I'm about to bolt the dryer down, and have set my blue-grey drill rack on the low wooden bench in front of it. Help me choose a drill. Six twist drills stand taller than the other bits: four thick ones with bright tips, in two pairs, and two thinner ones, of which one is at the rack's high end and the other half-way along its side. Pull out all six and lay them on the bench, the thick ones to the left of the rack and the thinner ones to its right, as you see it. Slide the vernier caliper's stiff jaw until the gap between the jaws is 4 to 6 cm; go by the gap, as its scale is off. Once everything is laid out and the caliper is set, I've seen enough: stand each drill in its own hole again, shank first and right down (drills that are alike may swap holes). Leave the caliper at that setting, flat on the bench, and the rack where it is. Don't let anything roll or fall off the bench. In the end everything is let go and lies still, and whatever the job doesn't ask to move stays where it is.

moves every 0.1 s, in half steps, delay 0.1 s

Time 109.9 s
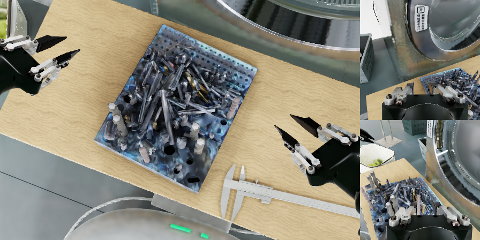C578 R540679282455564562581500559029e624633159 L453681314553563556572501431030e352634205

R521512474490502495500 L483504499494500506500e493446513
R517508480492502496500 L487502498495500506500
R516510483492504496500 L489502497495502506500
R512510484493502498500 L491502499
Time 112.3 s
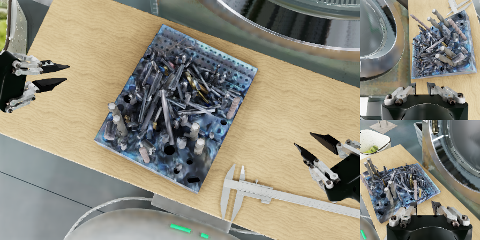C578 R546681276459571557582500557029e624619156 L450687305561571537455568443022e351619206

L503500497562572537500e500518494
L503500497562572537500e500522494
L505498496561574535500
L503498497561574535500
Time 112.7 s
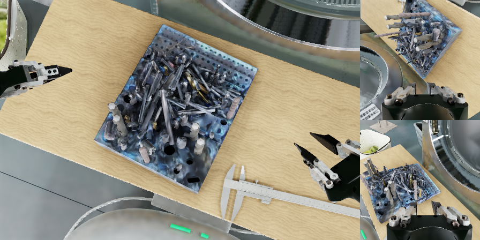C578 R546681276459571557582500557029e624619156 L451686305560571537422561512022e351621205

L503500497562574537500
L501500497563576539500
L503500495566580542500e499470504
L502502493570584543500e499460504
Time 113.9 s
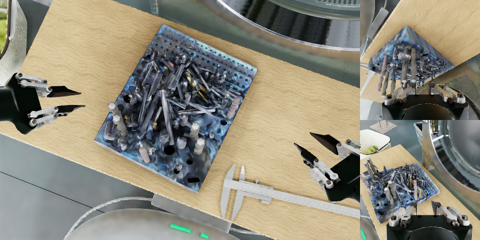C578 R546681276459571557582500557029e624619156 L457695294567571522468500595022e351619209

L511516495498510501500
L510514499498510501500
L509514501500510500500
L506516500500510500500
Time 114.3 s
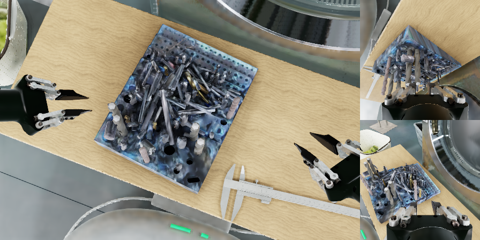C578 R546681276459571557582500557029e624619156 L459697294568571518475500597022e351619213

L506516498500512500500
L506516498498512501500
L504512499498506501500
L500506500e501510502
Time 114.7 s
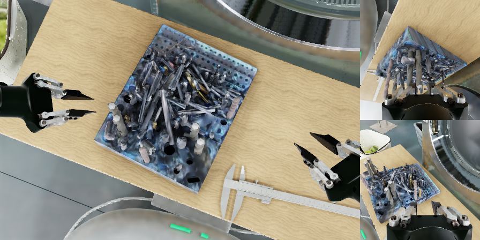C578 R546681276459571557582500557029e624619156 L461699294569571512482501598022e351620218

Le499510496
hold
hold
hold
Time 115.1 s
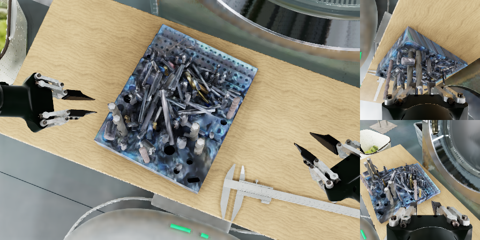C578 R546681276459571557582500557029e624619156 L461700294569571512482501598022e351621219

L510512499
L521524500
L527530500
L523528499
L518522498
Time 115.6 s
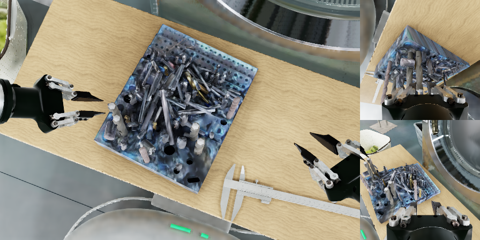C578 R546681276459571557582500557029e624619156 L465705295569571513482500598022e352620223

L514518498
L512514498
L510512499
L510512499
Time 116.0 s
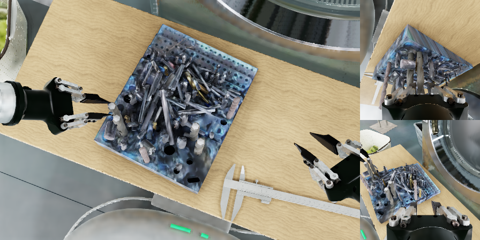C578 R546681276459571557582500557029e624619156 L467707295569571513482500598022e352620228

L510514499
L510514499
L506508498
L502502499500500500479
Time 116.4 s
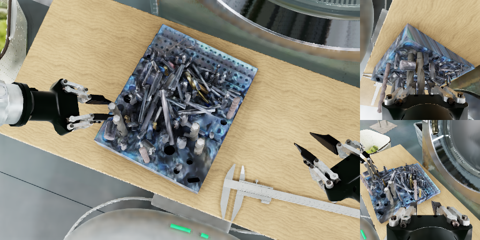C578 R546681276459571557582500557029e624619156 L469710295569571512482501598022e353620230

L502500499500500500479
L502500499500500500485
L502500499500500500485
L502500499500500500485
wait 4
L500476500
L500450500
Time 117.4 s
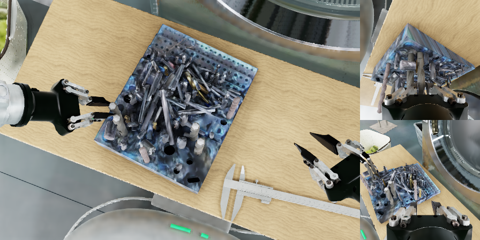C578 R546681276459571557582500557029e624619156 L469709294569572512481501598016e353621229

L503426501
L504420501
L505426503
L502426508499492498490
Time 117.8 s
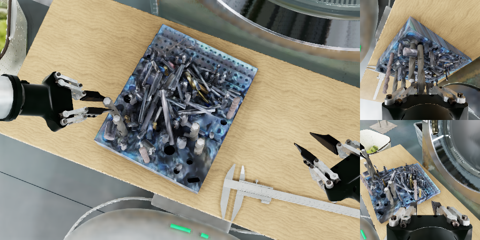C578 R546681276459571557582500557029e624619156 L469696294569572512481502598016e352622224

L500422513495484497490
L500418515497480497490
L500442513499486498490
L491466532497488497490
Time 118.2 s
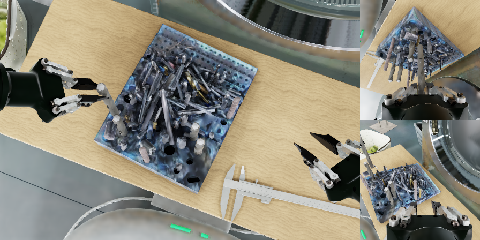C578 R546681276459571557582500557029e624619156 L468683296568572517470506595016e351624221

L481476558494482495490
L472476578495478497490
L481482552497486499490
L481494552497484497490
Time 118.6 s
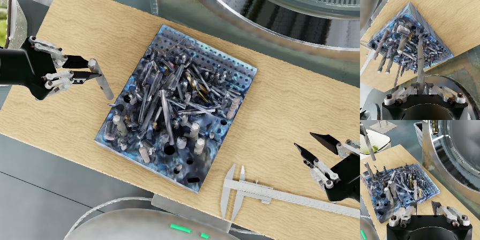C578 R546681276459571557582500557029e624619156 L465680306567572521459511591016e352623223

Re500488500 L477502562492478496490e502484520
Re500486500 L476506564493478498490e503482522
R499508496 L486500536466454485490
L493496513437428473490
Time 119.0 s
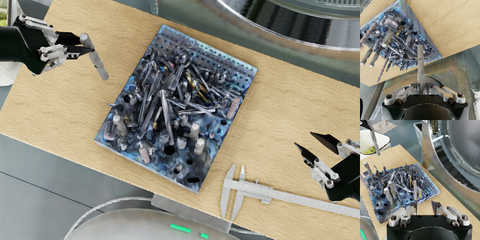C578 R546682276459571557582501557029e624617157 L462680316565571526442524578016e352622227

R478500505507488489494 L494498502425418469490
R459506509513474481494 L492498502418410467490
R433510506515468481500 L494500500411404465490
R424516505513470481500 L492504496403400463490
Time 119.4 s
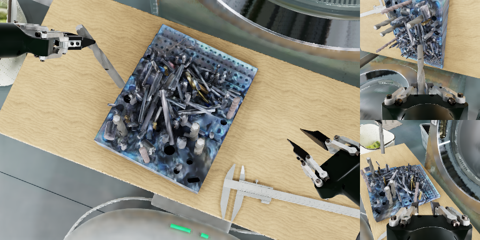C578 R540682279459570558573487567024e625615163 L461680317566569529425560529016e352620227

R445514498507480487500 L493506490425426473490
R475508495521456466500e497462530 L494506487420422471490
R499504496539430444500e495460510 L497500497423420469490
R501506491542422434500 L497496505428422470490
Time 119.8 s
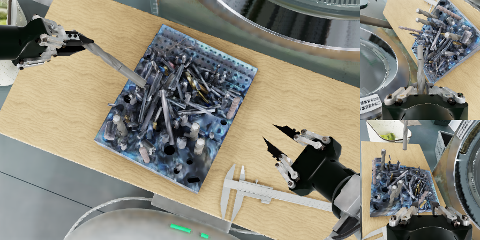C578 R532683279458570557541459581024e626610172 L461681315566571526446569451016e352620227

R504508492544422434500 L496496508430422471490
R502506493545422436500 L496496508430420471490e499514498
R503508489543422436500 L497496505430422471490e499514498
R503508491538430442500 L485520513458446480490
